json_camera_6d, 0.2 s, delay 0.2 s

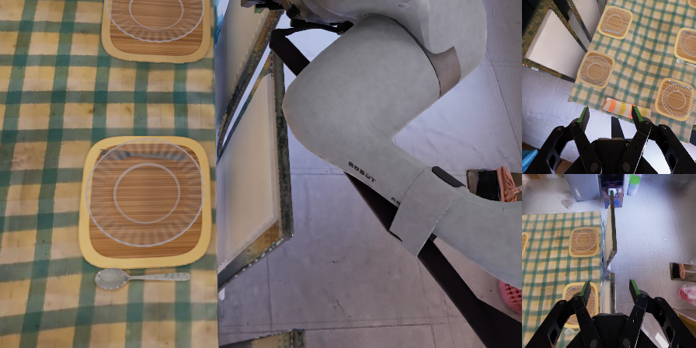R 39 -236 621, -16 -23 96, 99 1 16, 81. L -596 439 227, -31 -6 95, 91 -32 27, 87. Camera 859, 15 -40 -91
{"right": {"position": [0.039, -0.236, 0.621], "rotation": [0.047, -0.974, -0.224, 0.987, 0.011, 0.162], "gripper": 0.081}, "left": {"position": [-0.596, 0.439, 0.227], "rotation": [-0.285, -0.945, -0.157, 0.907, -0.319, 0.274], "gripper": 0.087}}

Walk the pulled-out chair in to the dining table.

{"right": {"position": [0.040, -0.235, 0.617], "rotation": [0.046, -0.971, -0.236, 0.987, 0.009, 0.157], "gripper": 0.080}, "left": {"position": [-0.596, 0.439, 0.227], "rotation": [-0.285, -0.945, -0.157, 0.907, -0.319, 0.274], "gripper": 0.087}}
